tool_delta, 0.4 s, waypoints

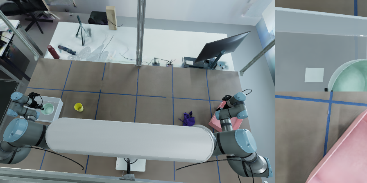R 807 1450 472, -4 99 -12, 100 5 3, 88. L -902 1548 541, 20 98 -2, 98 -20 -7, 3. Camera 1637, 2 90 43, 100 -2 0

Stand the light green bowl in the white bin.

L502494533500500500497
